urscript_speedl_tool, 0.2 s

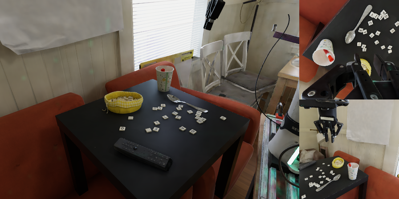R 222 122 799, -23 97 -7, -3 -8 -100, 28. Camera 447, 1 48 87, 100 -1 0

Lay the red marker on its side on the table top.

speedl(in_tool([-0.063, -0.090, 0.085, -0.17, -0.03, -0.68]), a=5)
rq_move(174)
